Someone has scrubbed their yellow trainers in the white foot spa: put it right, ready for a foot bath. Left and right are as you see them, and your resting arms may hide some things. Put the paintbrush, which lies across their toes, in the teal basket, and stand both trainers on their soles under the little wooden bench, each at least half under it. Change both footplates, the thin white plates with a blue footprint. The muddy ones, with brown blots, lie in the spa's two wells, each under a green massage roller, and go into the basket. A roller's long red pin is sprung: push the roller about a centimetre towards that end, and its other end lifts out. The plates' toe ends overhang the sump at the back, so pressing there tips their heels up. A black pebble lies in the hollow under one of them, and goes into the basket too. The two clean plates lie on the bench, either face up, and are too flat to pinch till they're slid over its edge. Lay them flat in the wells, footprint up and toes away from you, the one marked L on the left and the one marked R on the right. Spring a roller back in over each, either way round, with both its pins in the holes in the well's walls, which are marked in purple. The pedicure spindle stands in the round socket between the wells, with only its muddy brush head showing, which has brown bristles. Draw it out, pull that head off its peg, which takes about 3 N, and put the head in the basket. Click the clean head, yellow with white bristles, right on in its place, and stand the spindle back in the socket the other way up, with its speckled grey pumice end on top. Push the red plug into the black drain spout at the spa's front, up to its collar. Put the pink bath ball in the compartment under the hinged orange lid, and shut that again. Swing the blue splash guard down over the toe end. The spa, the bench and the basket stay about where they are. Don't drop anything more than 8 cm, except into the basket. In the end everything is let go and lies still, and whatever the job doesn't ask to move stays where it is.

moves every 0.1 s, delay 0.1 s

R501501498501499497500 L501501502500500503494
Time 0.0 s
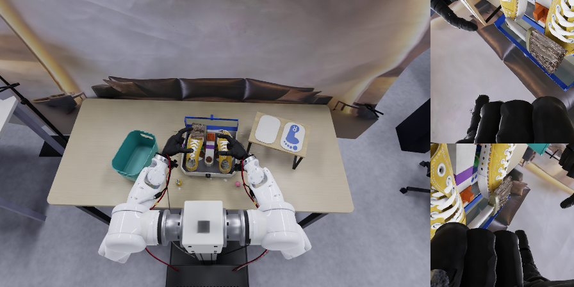C560 R508773399400503503496469405093e579756287 L474761400599503511489502599097e409756282

R501503497501499495500 L503502505500501506494
R503506493502498489490 L507504510500502512493
R504508490503497485490 L509505514501502516500
R504508489503496483489 L510504516501502518493
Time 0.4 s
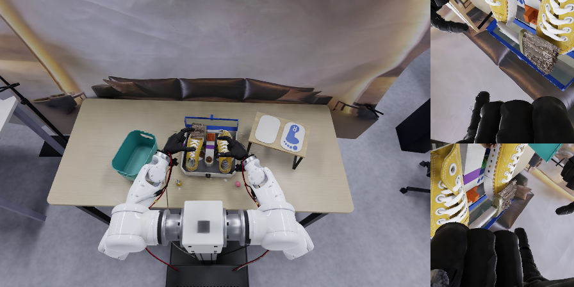C560 R509775397401514501495473404085e582755287 L475763403598515510490501599088e408756286

R504509488503496483493 L511505516501502518495
R504508488504496483490 L512504516501503518493
R504509487503496483492 L512505516500503519495
R503509487503496483489 L511505517500502519493
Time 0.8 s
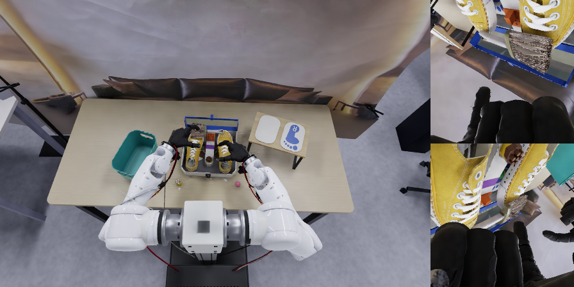C560 R511778393408539498494480402069e588752286 L479766409591541507493499600076e407755296

R504509487504496482493 L511505517501502519495
R504509487504496482489 L511505517501503519493
R503508487503496483492 L512505517500503518500
R503508487503496483489 L512505517500502518493
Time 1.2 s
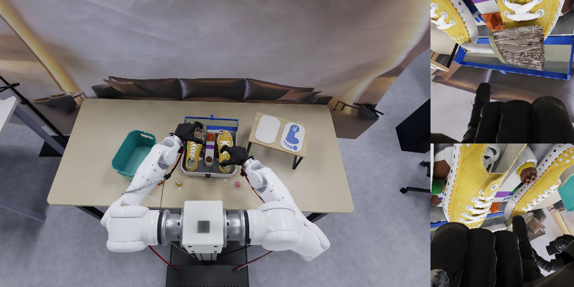C560 R513782389421561497495488401053e593748286 L482770416576565504496499600066e408752308

R503508488503496483493 L513505517501502519495
R503509488503496483490 L513505516501503519493
R503508488504496483493 L513505516500503518495
R503507489504497484490 L511505517500502518493
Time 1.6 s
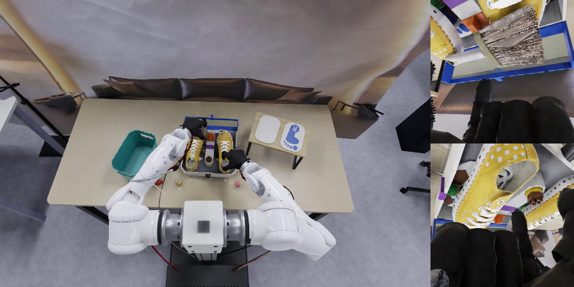C560 R515786384439579497498494400038e597745286 L486773423556583502499499600055e412748321

R502506490503497486493 L510505515501502516500
R500503493502497490500 L508503511501502511500
R500501496501498495500 L507503508500501510496
R500500498501499497500 L505503508500501509495
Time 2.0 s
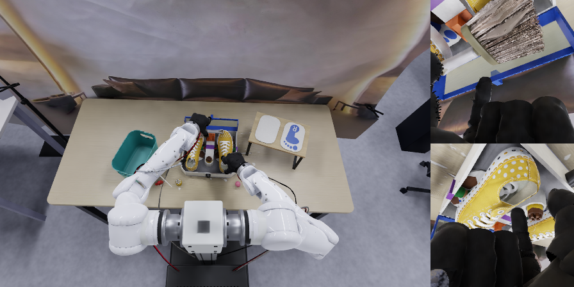C560 R516789380454589498501499400029e599743287 L489775428538593500502499600047e418744330

R501501499501500497500 L506502507500501508500
R500501499501500497500 L504503506500501507500
R501500499 L504502505500501506500
L503503505500501506500
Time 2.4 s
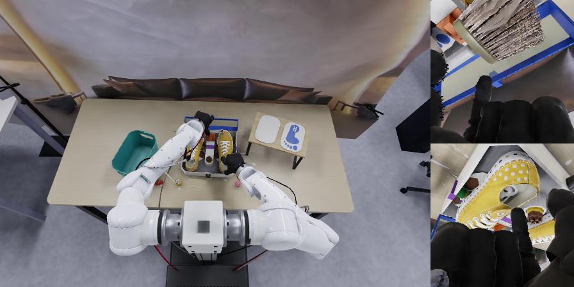C560 R517789380457590499501500400029e599743288 L491776431528596500503499600043e421741335

L504503506500501507500
L503502503500501505500
L502500501
hold
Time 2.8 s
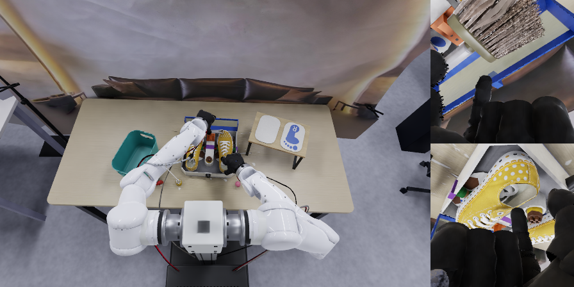C560 R517789380457590499501500400029e600742288 L492776432521598499504500600043e424739337

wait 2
L502505500
L504510501
L506514501500501500500
L505516500
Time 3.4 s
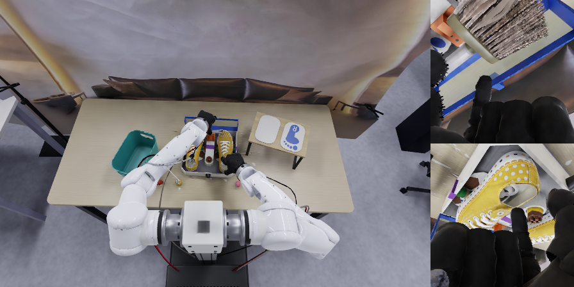C560 R517789380457590499501500400029e600742288 L493778433521598499505500600043e425740338

L504515499
L503511499
L502509499
L501508500
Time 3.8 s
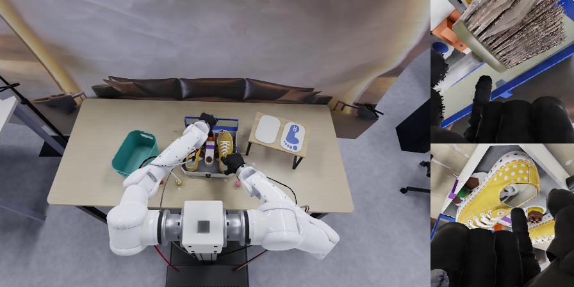C560 R517789380457590499501500400029e600742288 L495783433521598499505500600043e427741337

L501509499
L501507499
L501506499
L501506500
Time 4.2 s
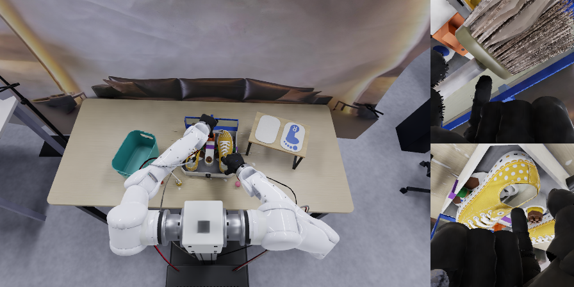C560 R517789380457590499501500400029e600742288 L495786433521598499505500600043e428741337

L501504500
L501502499
L500501500500501500460
L500501500500501500460
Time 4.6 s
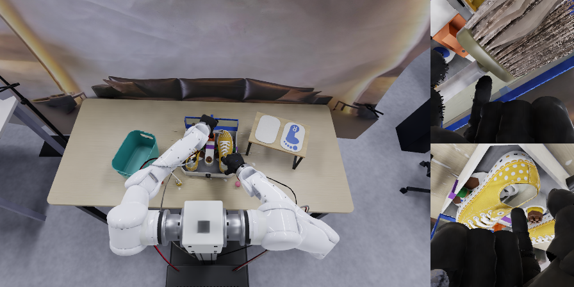C560 R517789380457590499501500400029e600742288 L495787433521598499505500600029e428741337

L500501500500500500489
L499501500500500500489
L499501500500500500489
L500501500
L500501499
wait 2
R498508501 L500492500
R497515502 L500483500
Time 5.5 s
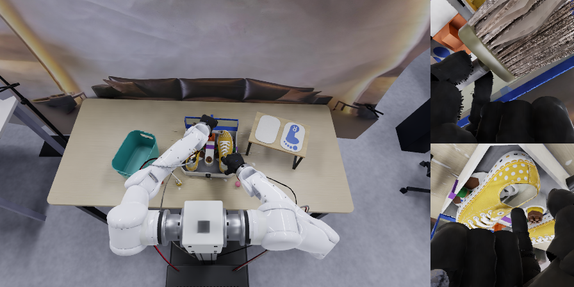C560 R517789380457590500501500400029e599743288 L495787433520598499506500600015e428741337

R497523500499501499500 L494471499500503500490
R498527500 L488464497501506500490
R498519499 L489473499502504500490
R499512499 L483484495501508501490
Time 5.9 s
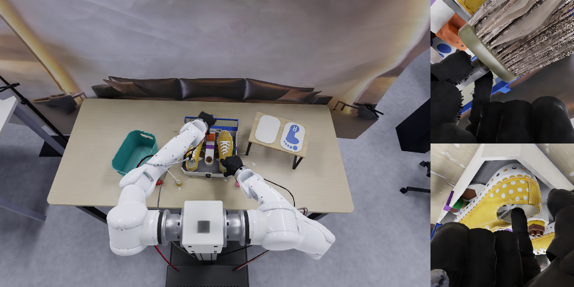C560 R516797380458591500500500400029e597745287 L492778431519598497510501599015e422739337

R499509500 L474490489500514503490
R499509500 L472491494501511503490
R499505499 L474492492501511503490
L472493489501514503490
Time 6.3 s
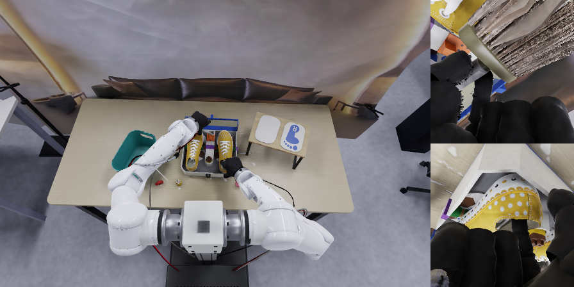C560 R516801380458591500500500400029e596746287 L483775427515599494527502596015e412737335

L473494492501511502490
R499501500500499500471 L473493492501511502490
R499501500500499500471 L471492489500515503490
L474493493501511503490
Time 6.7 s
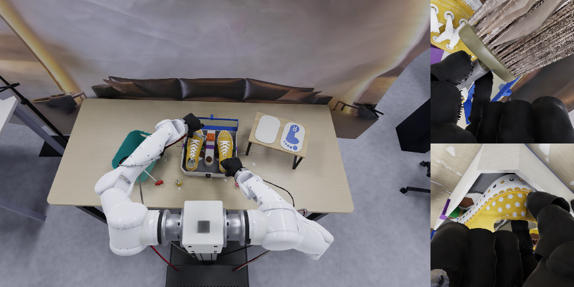C560 R516801380458591500500500400005e596746287 L473774422510599491545504589015e402734331

L474492493501511503490
L471492489501514503490
L473492494501510502490
L474492493501511503490
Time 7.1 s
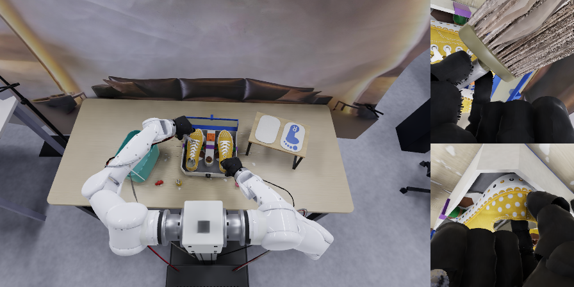C560 R516801380458591500501500400005e596746287 L462772417503599490560506580015e393729327

L471492489501515503490
L473494493501511503490
L472495494500510503490
L470493491500514503490
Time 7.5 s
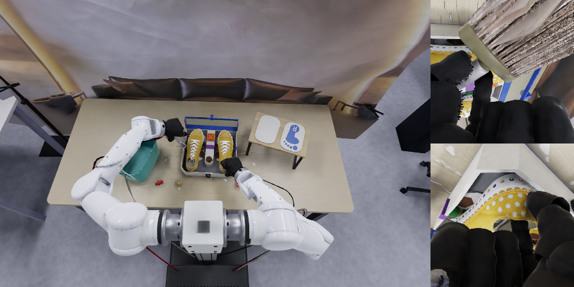C560 R516801380458591500501500400005e596746287 L452770412498599490573509568015e387724324

L472494494501510503490e485477497
L473494493501510503490e485475497
L468497490501514504490
L472497493500511503490
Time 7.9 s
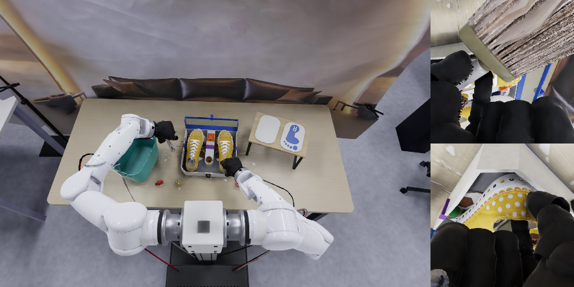C560 R516801380458591500501500400005e596746287 L440769408492599491584512553015e382716322

L473497492500511503490
L470497490500514503490e490471500
L471498493500511504490
L471498494500511504490
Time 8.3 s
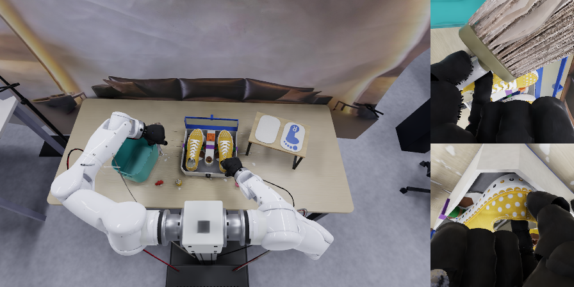C560 R516801380458591500501500400005e596746287 L429769403486599493592516537015e378709321

L469499491500513503490
L471499493500510502490
L472500494500511503490e498482502
L469502493501513503490e499481504
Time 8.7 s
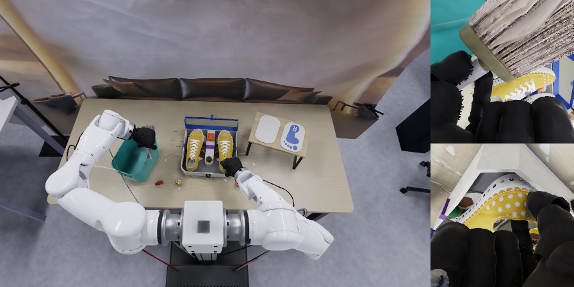C560 R516801380458591500501500400005e596746287 L418769399481598495596519520015e377703321

L469502494501511504490
L471509494500510504490
L473516493500511503490
L475517494500510502490
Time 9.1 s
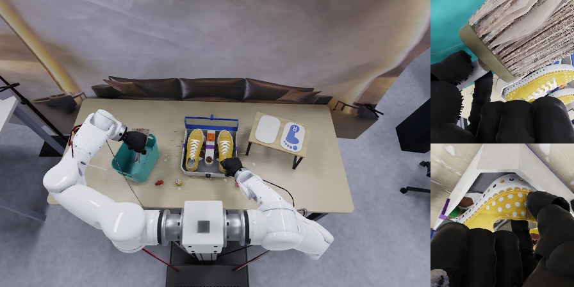C560 R516801380458591500501500400005e596746287 L406772396476597499597524503015e377699323

L484523496500506501490
L492530498500503501490
L495528498e507503510
L498523499e508501510
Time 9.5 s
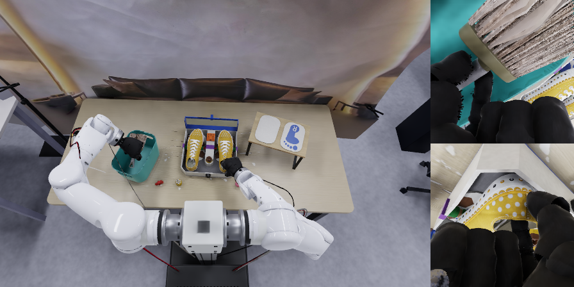C560 R516801380458591500501500400005e596746287 L400782394475597502597525496015e379701325

L498520500
L500519500
L501516500
L500512501
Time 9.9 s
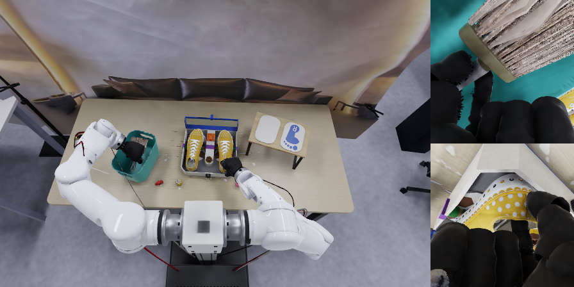C560 R516801380458591500501500400005e596746287 L400790394474597501597526495015e381703328

L501509501
L501508501
L501508501
L501507501e505498506
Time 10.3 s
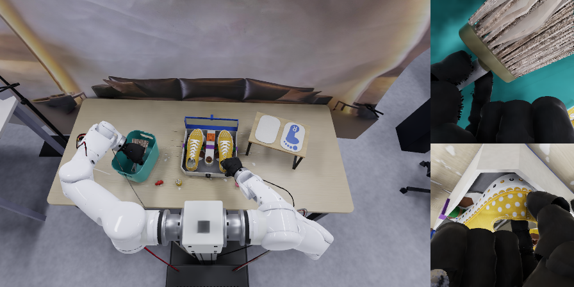C560 R516801380458591500501500400005e596746287 L399794394474597501597526495015e382704329

L501507500e505498507
L499506500
L500502501500501501529
L501500502500501500529
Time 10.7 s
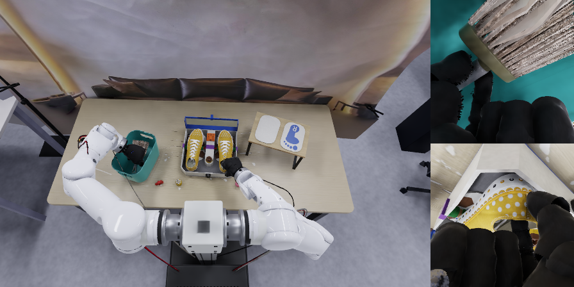C560 R516801380458591500501500400005e596746287 L399797393474597501597526495017e384704331

L501499502500501500520
hold
hold
hold
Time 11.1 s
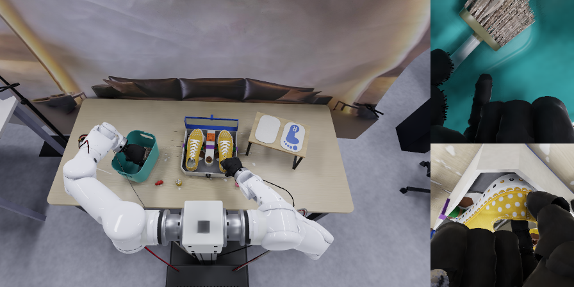C560 R516801380458591500501500400005e596746287 L400797394474597501596526495037e384704331

hold
hold
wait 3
R500494501 L500495500
R500489502 L500489500
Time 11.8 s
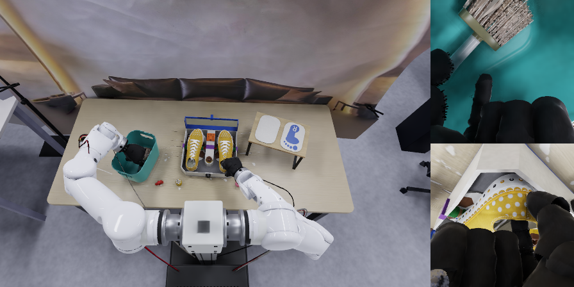C560 R516801380458591499501500400005e596746287 L400797394474597501596526494037e384704331

R500479503 L500476500
R499470505 L500466500
R498461502 L500461501
R498456497 L500462501
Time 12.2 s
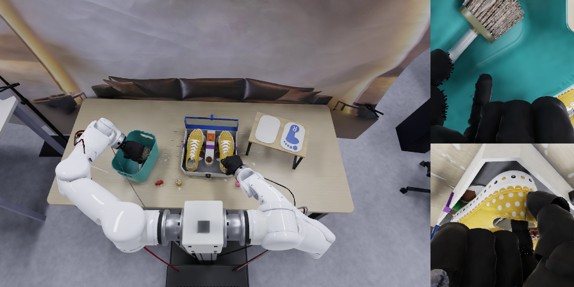C560 R517795380459591498500497400005e598744288 L400787394474597501596526494037e381699329

R497462496503500502498 L500472501
R497473497503500502498 L500480501
R497486498 L500491500e499490499
R497491500 L500497500e500492501
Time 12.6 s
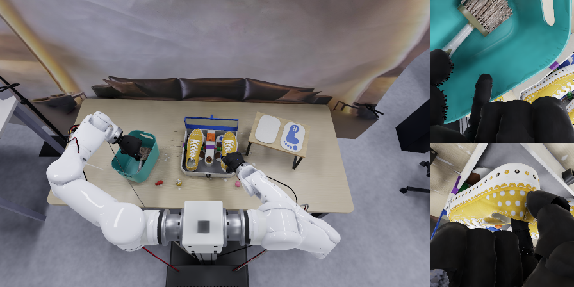C560 R517784379458591499500499400005e600742288 L400777394474597501597526494037e379695326

R498494501
R498494501
R498494501
R498494501
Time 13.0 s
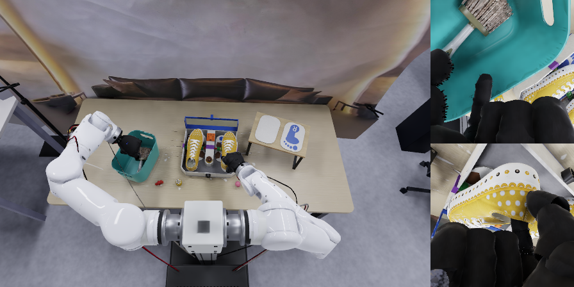C560 R516784378458591499500499400005e600742288 L399776394474597501596526494037e379693326

R499495501
R499497500
hold
hold
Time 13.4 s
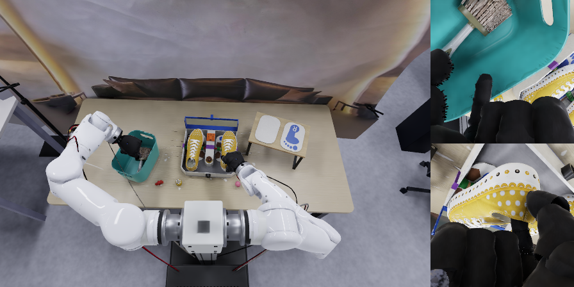C560 R516782379458591500500500400005e601741288 L400776394474597501596526494037e379693326

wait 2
R498498497501497499498
R497497494501494499498
R494493488503488499498
R492491483505485498498
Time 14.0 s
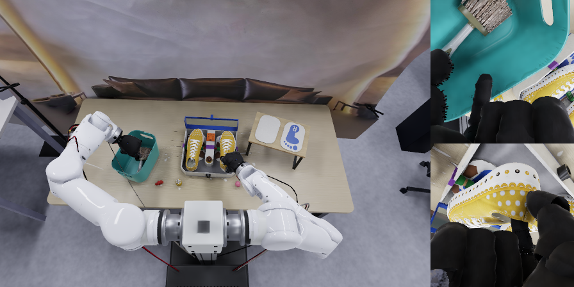C560 R515781377458591499507502400005e602740288 L400776394474597501596526494037e379693326

R492489481506483498498
R491489480505482498498
R494489478505482497498
R496489477506482497498
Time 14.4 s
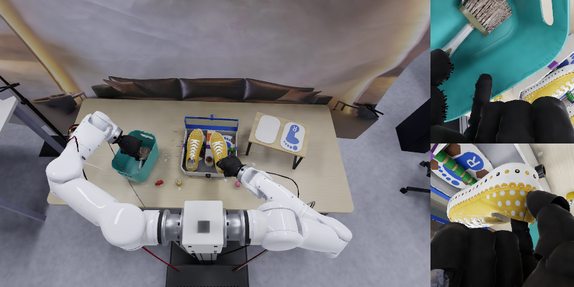C560 R512777369461592496531509405005e608732288 L400776394474597501596526494037e379693326

R508494473505488497498
R518500471504494498498
R520504472502497497498
R523507475500502498498
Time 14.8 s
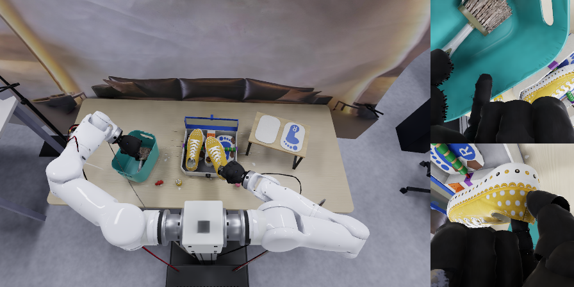C560 R515774359464593498545515412005e616717287 L400776394474597501596526494037e379693326

R528509478499507499498
R529512478498508498498
R529513479498509498498
R530513480498510499498
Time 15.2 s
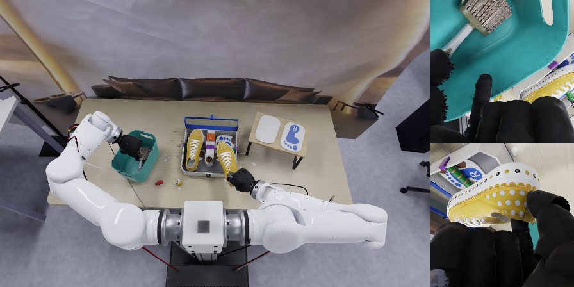C560 R526776352464593503535516408005e621696293 L400776394474597501596526494037e379693326

R531515481497510499498
R532515484497509499498
R535515489498510499498
R535514491498509499498
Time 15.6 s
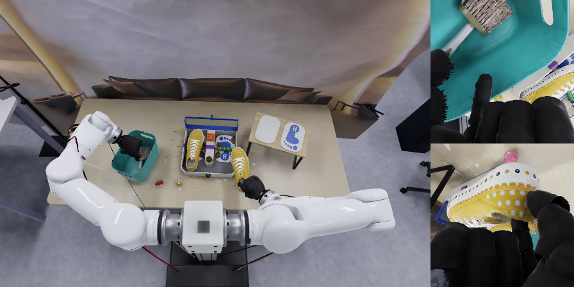C560 R538781346464593506521514403005e620684301 L400776394474597501596526494037e379693326

R535514495498508500498
R537514499498508500498
R536513501499507500498
R535512505499506501498
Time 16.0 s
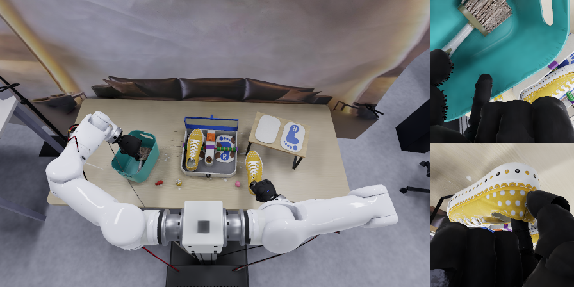C560 R552786345464593507509511401005e619681302 L400776394474597501596526494037e379693326

R536513508499505501498
R535512509499505501498
R534511512499504502498
R534511515499503502498
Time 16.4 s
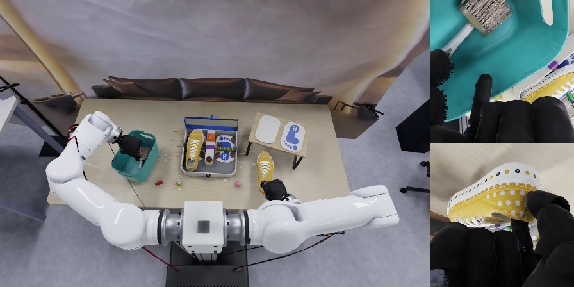C560 R565790348461592508502509400005e619681301 L400776394474597501596526494037e379693326

R534511517500502502498
R533510518500502502498
R534510519499502502498
R533509519500502502498
